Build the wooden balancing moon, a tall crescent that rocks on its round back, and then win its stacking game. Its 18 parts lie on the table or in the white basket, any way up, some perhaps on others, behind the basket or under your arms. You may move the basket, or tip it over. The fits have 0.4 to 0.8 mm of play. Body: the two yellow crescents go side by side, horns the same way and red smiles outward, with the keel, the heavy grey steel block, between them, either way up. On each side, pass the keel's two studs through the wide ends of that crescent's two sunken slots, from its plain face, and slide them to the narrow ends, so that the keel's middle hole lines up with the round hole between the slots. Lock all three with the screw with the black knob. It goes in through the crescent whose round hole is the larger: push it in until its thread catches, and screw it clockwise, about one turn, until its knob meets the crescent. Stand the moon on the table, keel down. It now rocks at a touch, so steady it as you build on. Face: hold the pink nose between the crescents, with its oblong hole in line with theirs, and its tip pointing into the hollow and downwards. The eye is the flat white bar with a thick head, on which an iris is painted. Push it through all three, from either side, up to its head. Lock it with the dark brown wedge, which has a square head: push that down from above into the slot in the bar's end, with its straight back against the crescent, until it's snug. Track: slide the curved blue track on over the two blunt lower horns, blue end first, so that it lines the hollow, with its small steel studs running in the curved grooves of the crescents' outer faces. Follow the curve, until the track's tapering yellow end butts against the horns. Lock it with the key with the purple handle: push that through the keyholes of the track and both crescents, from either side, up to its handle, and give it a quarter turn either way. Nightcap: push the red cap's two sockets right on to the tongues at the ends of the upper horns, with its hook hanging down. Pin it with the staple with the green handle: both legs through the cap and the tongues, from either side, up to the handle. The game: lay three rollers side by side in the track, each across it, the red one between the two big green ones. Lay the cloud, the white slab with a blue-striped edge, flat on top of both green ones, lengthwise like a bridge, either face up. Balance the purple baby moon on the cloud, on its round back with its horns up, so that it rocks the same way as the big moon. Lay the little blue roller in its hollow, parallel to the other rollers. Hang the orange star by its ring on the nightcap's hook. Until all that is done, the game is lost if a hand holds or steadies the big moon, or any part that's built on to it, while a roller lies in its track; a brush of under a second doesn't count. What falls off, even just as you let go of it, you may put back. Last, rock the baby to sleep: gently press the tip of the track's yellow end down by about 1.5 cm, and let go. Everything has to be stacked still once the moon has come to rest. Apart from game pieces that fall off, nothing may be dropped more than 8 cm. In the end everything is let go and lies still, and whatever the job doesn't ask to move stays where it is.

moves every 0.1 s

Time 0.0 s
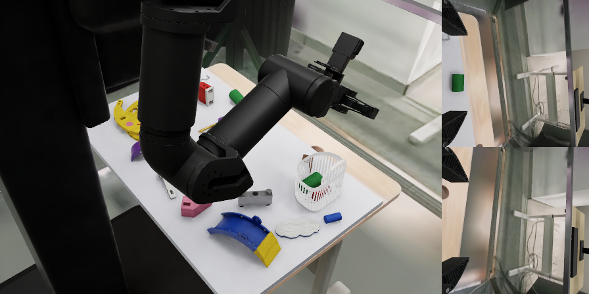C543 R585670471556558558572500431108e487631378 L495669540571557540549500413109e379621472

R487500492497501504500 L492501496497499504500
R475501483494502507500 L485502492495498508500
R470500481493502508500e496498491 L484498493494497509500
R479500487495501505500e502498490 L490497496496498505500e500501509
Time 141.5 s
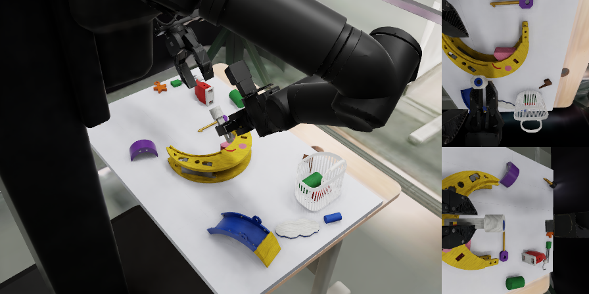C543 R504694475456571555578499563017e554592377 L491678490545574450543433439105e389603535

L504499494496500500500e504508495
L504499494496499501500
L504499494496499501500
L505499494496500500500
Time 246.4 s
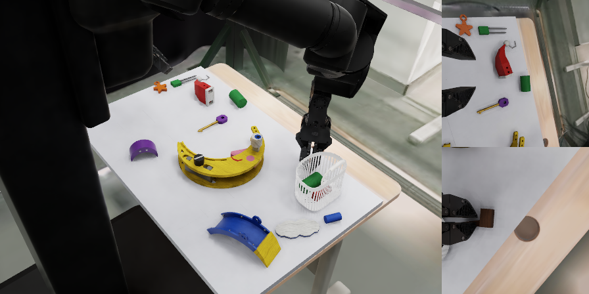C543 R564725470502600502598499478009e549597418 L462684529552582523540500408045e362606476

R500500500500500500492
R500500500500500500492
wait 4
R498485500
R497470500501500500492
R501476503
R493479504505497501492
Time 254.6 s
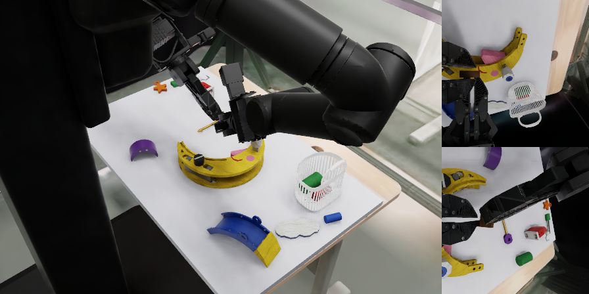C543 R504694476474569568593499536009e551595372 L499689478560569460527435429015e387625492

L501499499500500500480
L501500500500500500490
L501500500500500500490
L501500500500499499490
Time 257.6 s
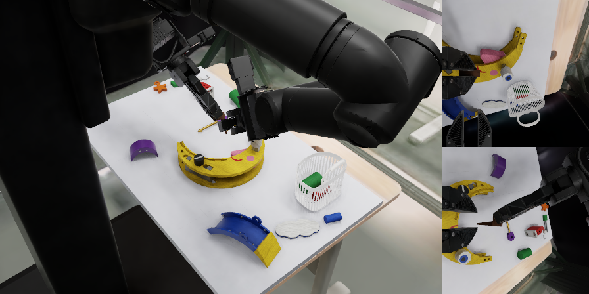C543 R508682464474569568593500536025e551583359 L500689478561569460527435429011e386625492

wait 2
R505506507496501498500 L490499512504500501490
R510511515491501497500 L480498523507499502490
R510509523491500496500 L474498530509499502490
R508504518496500497500 L483499519506499501490
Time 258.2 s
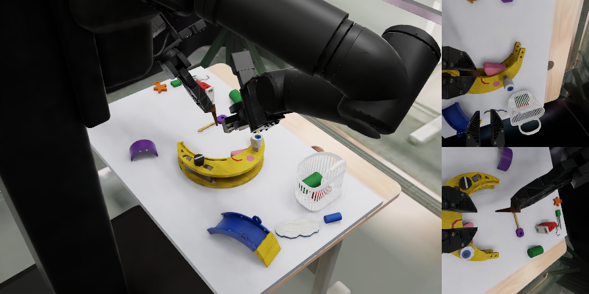C543 R511686468478577560594500534025e553586367 L493688486560573467529441424011e380621494

R507505517495500498500 L483499520506499501490
R511511517491501497500 L478498525508499501490
R513509525491501495500 L474498531510498502490
R508506517495500497500 L483499518506499502490
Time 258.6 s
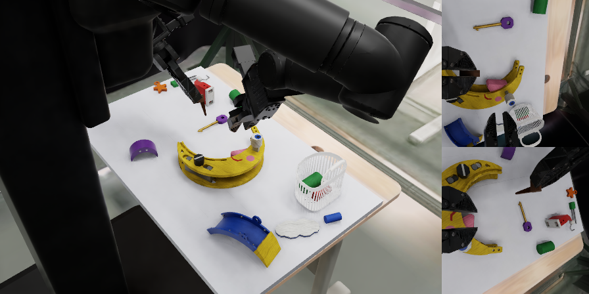C543 R515691474482585550594500533025e556589379 L485687495560576475531450419011e373616495

R507506517495500498522 L483499519506499501490
R511512517491501497522 L478498525508499501490
R512511525491501496516 L473498529509499502490
R508506518495501497505e497509524 L483498518506499502490
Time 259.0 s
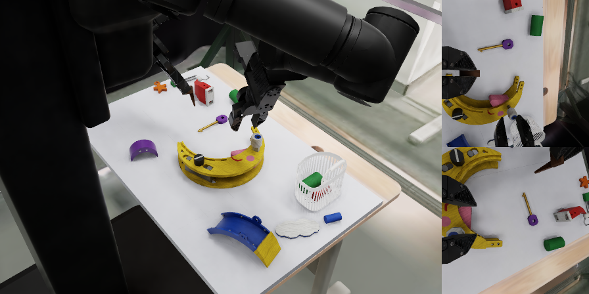C543 R519695480486591540595501532046e556592392 L477686504559579484533459415011e366609497

R507507516495500497540e496509524 L483498519506499502490
R509514516492501497540 L479497524508499501490
R509513522491501497534 L476498528509499501490
R508507517494501498516 L482499517506499501490
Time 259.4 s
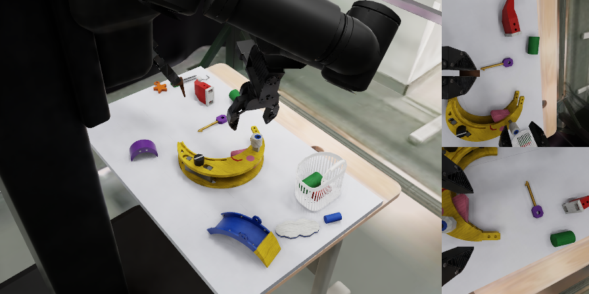C543 R522700484490595530595500531084e554595403 L470685512558581492534467412011e361604497

R506505514496501498524 L485499515505499502490
R506508510495501498520 L487498515505500501490
R504507512496500498514 L488498516505500501490
R504505510496500499506 L489499512504499501490e495494496
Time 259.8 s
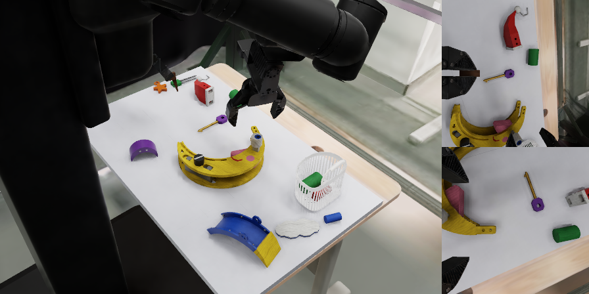C543 R524703489493597523595500530107e552596412 L465685517557582498536473411011e358599497

R503504508497500499500 L492499510503499500490e496496495
R503503507498500499500 L494499508502499500490
R501503505498500500500 L495499508
R502503504498501499500 L495499507502500500490
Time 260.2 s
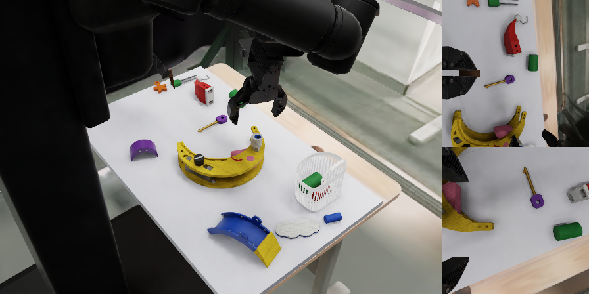C543 R526705491494598519595500530108e550596417 L462684520556583501537476410011e356597495

R502503504498500499500 L495499508503500501490
R501503505498500500500 L494500507
R501502504 L497499505
L499500503
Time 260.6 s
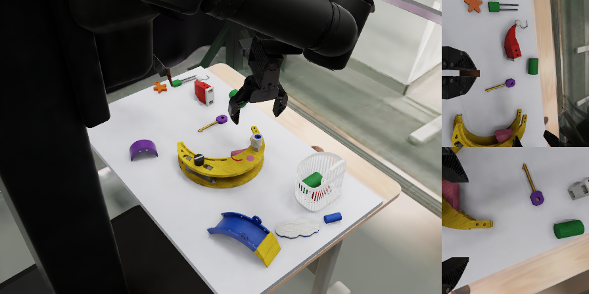C543 R526705493495598517596500530108e549596420 L461684522556583502537478410011e356596495

L500500503
L500500502
L500500502
L500500502
L500500502
L500500502
L500500502
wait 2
R501503500500500500470
R501506500500500500470
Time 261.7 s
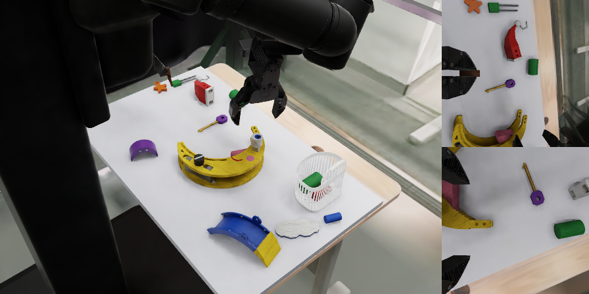C543 R527706493495598517595500530097e549596420 L461684522556583503537478410011e356596495

R501507501500500500460
R500507501500500500460
R500508502500500500461
R500509502500500500474
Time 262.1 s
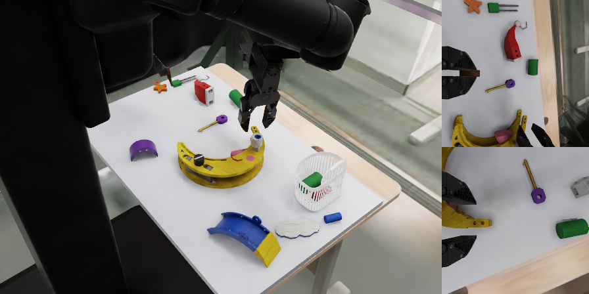C543 R527709493495598517595500530047e547597421 L461684522556583503537478410011e356596495

R500514503500501500486
R499519503500501500495
R498521502
R497518502
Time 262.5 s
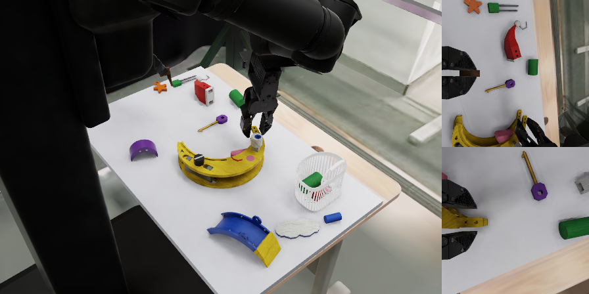C543 R527716494495598517596500529038e544600424 L461684522556583503537478410011e356596495

R498515502
R499509501
R499507500
R499507502
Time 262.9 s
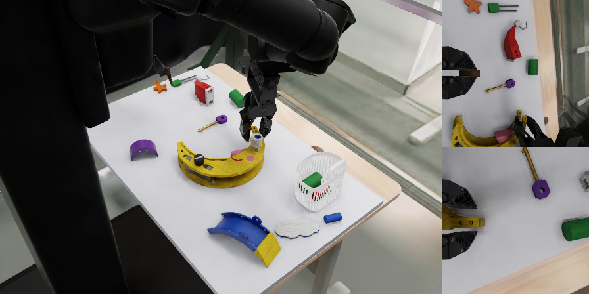C543 R527720495495598517596500529038e542602425 L461684522556583503537478410011e356596495

R498508502
R499507502e493508500
R499507501e493508499
R497507501
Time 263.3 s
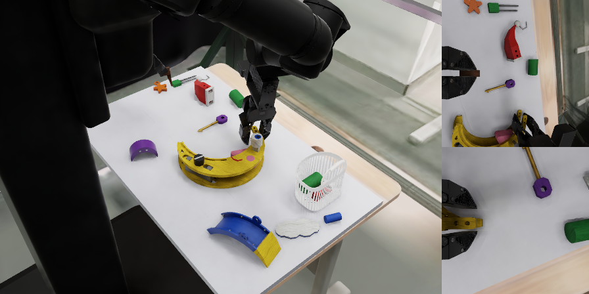C543 R527723495495599516596500529038e540604425 L461684522556583503537478410011e356596495

R499505502
R500502502
hold
hold
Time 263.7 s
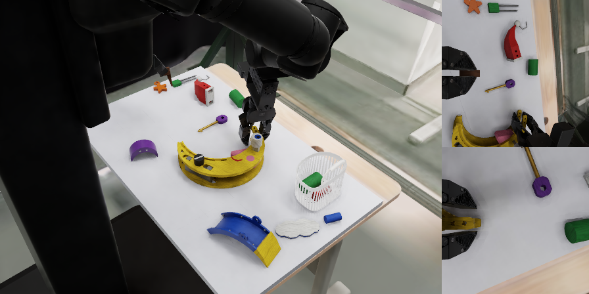C543 R527724496495598517596500529038e539605426 L461684522556583503537478410011e356596495

hold
R499500500500500500462
R500500500500500500462
R500500500500500500473
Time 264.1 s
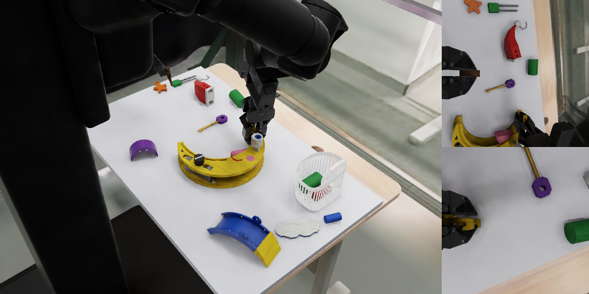C543 R526724496495598517596500529016e539605426 L461684522556583503537478410011e356596495

R500500500500500500485
R500500500500500500485
R500500500500500500485
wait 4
R499485499507500496490
R498470498513500491490
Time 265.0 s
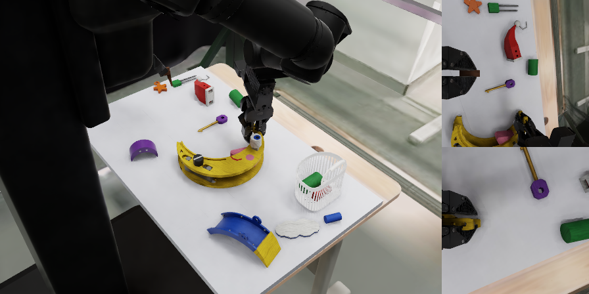C543 R526720496500597523595493529016e541605421 L461684522556583503537478410011e356596495

R497463494515500491490
R495463493516500491490
R494464490516500491490
R493465488516500491490
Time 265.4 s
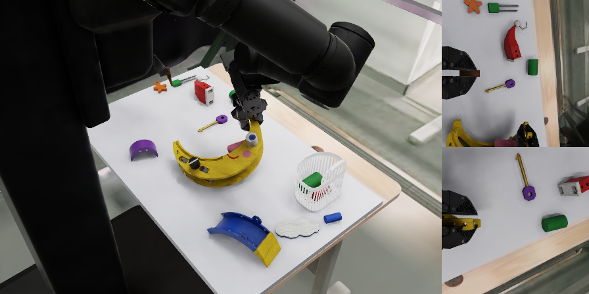C543 R524706493513588545593473525016e547605403 L461684522556583503537478410011e356596495

R491466490516499491490e500504460
R489468492515498491490e498504464
R488470497515496492490
R488471502516494492490
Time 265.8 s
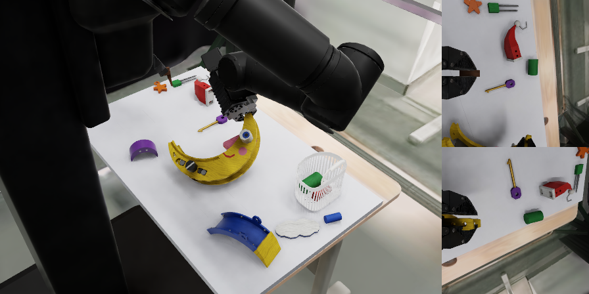C543 R520693491521574564587456522016e547606391 L461684522556583503537478410011e356596495

R488473506516492493490
R488476507515491494490
R490478509514490494490
R492479511514490494490
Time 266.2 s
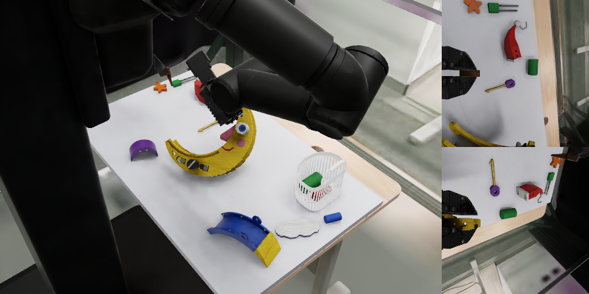C543 R514685493517559579581445523016e548604386 L461684522556583503537478410011e356596495

R494480511514489495490
R495481510514488496490
R498483508514488497490
R500485507514489498490
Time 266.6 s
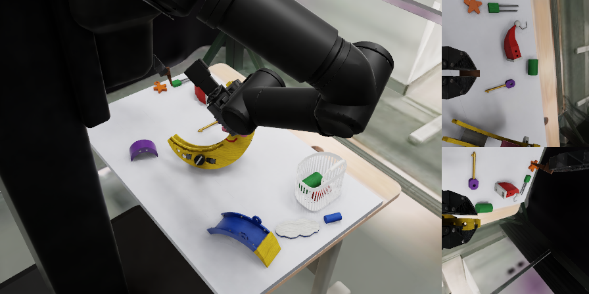C543 R510677497503538592573436524016e550601384 L461684522556583503537478410011e356596495

R502486506514489499490e500498495
R503487506514488499490
R506488504515489500490
R506489504515489500490
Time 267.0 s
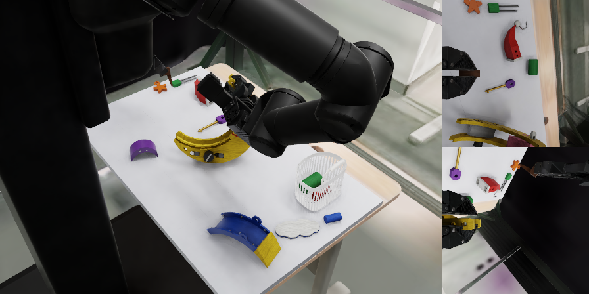C543 R511673498486519597568431523016e549602384 L461684522556583503537478410011e356596495

R507491502515489501490
R509492501515489502490
R510495499514492502490
R509497499511494502490
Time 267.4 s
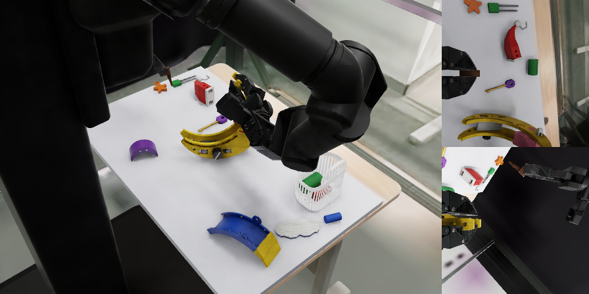C543 R513671497473501596567428520016e547605391 L461684522556583503537478410011e356596495

R508498499509495502490
R507498501507497501490
R507499505505497501490
R508500507504496501490
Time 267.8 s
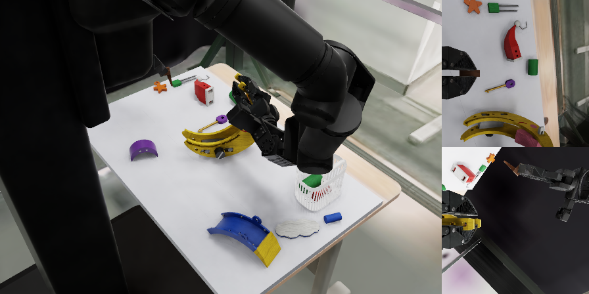C543 R515671497465490593568428518016e543610400 L461684522556583503537478410011e356596495

R507500507503497501490
R505500505
R503500503
R502500502
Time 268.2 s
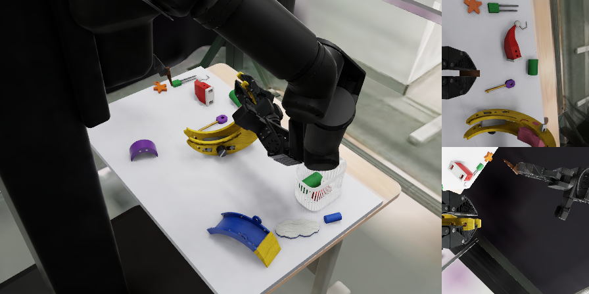C543 R516671498463488592568429518016e540612405 L461684522556583503537478410011e356596495

R502500501
R502500501
R502499501
R501499501
R502500501
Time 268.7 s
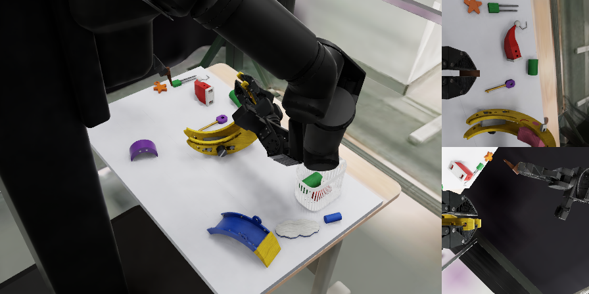C543 R516671498463488592568429518016e540612405 L461684522556583503537478410011e356596495

R502500501
R502500501
R502500501
R502499501
R501499501
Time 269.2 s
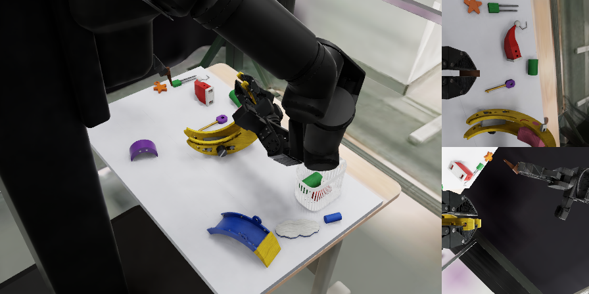C543 R516671498463488592568429518016e540613406 L461684522556583503537478410011e356596495

R502500501501501499514
R502500501
R501500502500500500496
R500499501500500500492
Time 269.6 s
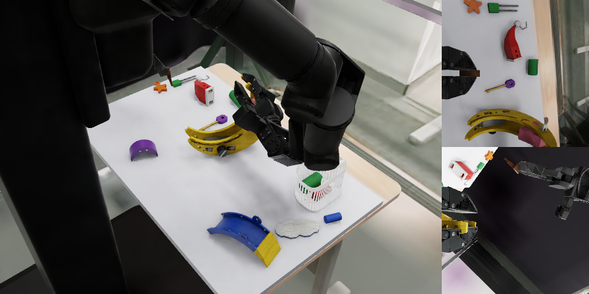C543 R516670498463487592568429517022e540613406 L461684522556583503537478410011e356596495

R500499501500500500492
hold
R500502499
R500502499
R500502499
R500502499
R500502499
R500502499
R500502499
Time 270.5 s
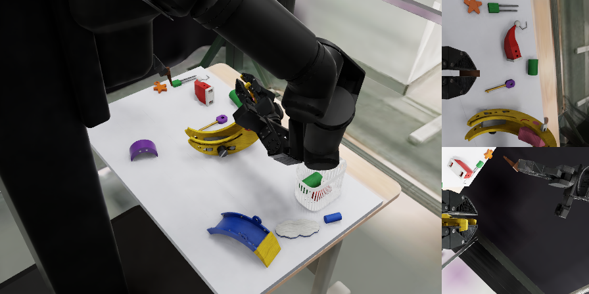C543 R517670498464487592568429517018e540612406 L461684522556583503537478410011e356596495

R499502499
R499502500
R499502500
R499502499
R498502499
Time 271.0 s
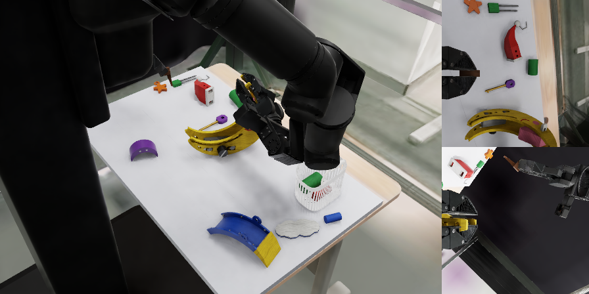C543 R517670499464487592568429517018e540613406 L461684522556583503537478410011e356596495

R498501499
R498502499
R499502499
R500502499
R499502499
R499502499
R498501499
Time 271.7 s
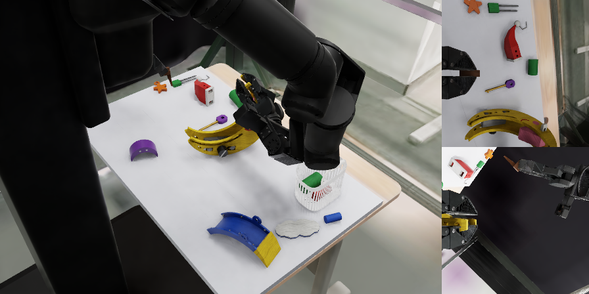C543 R517670499464487592568429517017e540612406 L461684522556583503537478410011e356596495

R498501499
R499502499
R500502499
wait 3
L511498498501508499490
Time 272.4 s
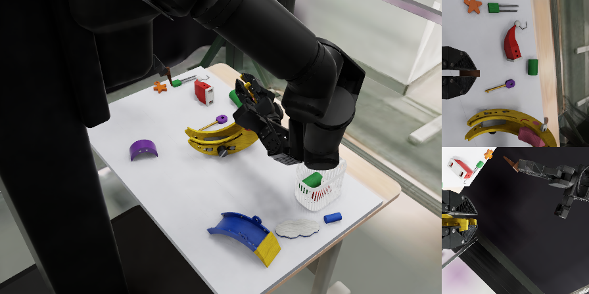C543 R517670498464487592568429517017e540612406 L461684522556583502535478409011e356596497

L521496496502516499490
L526495496503519500490
L527495495502520500490
L528494496502520499490
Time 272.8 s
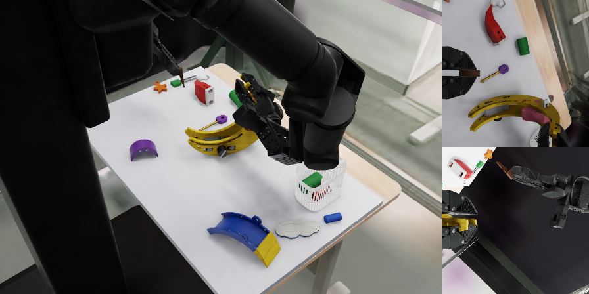C543 R516670498464487592568429517017e540612406 L471682520555583489509481402011e363597513

L527495497503519499490
L527495496502519500490
L527495496502520500490
L528494498503519499490
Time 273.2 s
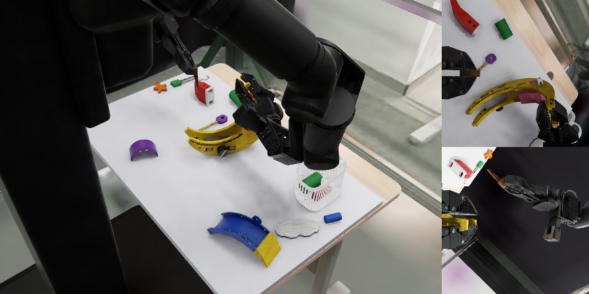C543 R516670498464487592568429517017e540612406 L482680518550583476481483403011e374598528

L528494496502519499490
L528494496502519499490
L528494497503519499490
L529494496502519499490
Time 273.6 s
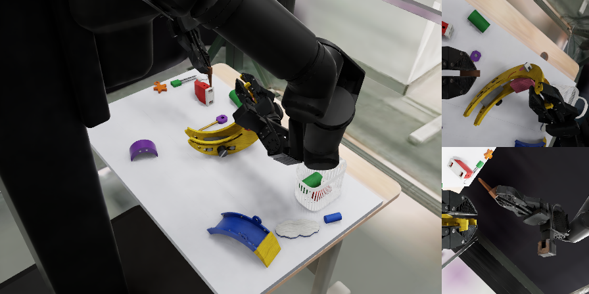C543 R516670498464487592568429517017e540612406 L492678516542584465455486412011e387600536

L530494495502519499490
L529494496502519499490
L529494494502520499490
L529494495502519499490
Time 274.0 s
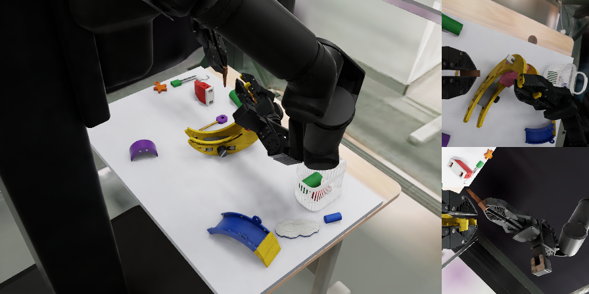C543 R516670498464487592568429517017e540612406 L503676514532584456431488428011e402602541

L529494495502519499490
L528495496502519499490
L528495495502519499490
L518497497501511500490
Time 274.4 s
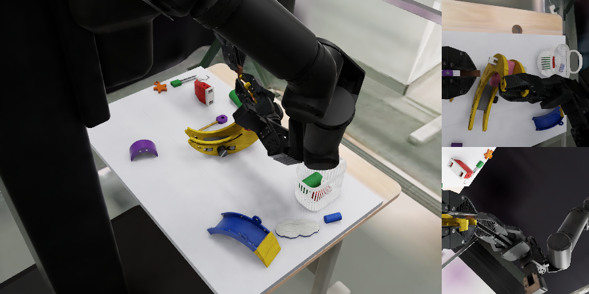C543 R516670498464487592568429517017e540612406 L513674512520585451415491448011e417603543

L516497498501509500490
L516498497501512500490
L518496496501512499490
L510498499501506500490
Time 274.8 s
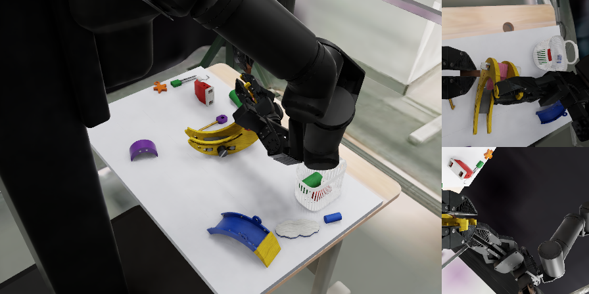C543 R516670498464487592568429517017e540612406 L519673511513586450408491461011e426603543

L508499499501505500490
L508499497500506500490
L510498497500506500490
L508499498501506500490
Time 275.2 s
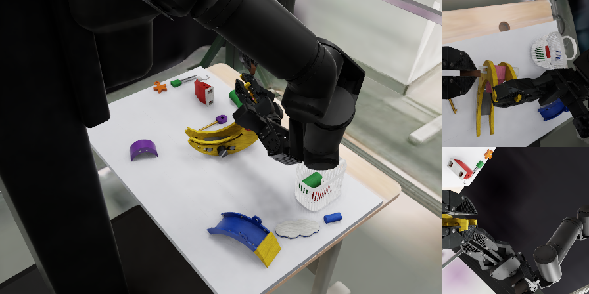C543 R516670498464487592568429517017e540612406 L522673511509586450406492468011e431602543

L508499498501506499490
L508499497500505500490
L507499498500504500490
L505499498
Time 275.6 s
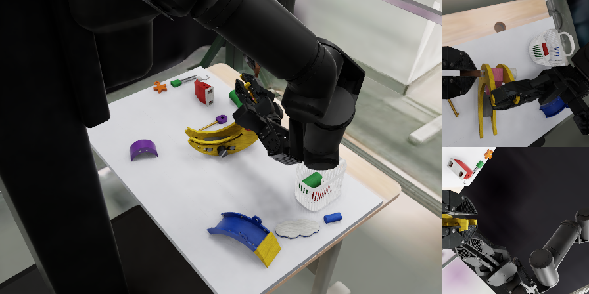C543 R516670498464487592568429517017e540612406 L524672511507586450404492474011e435602542

hold
hold
hold
hold
hold
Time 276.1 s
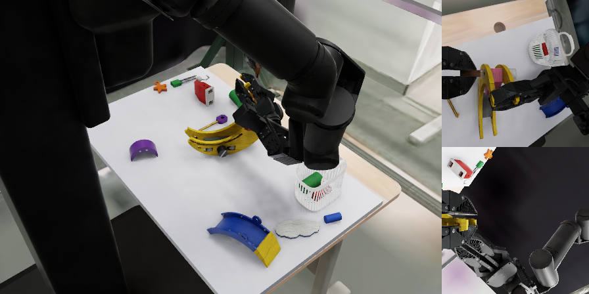C543 R516670498464487592568429517017e540612406 L525672510506586450404492474011e436602542

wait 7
L501504497500500501490
L502508494499500502490
L502509493
L501508495499500502490
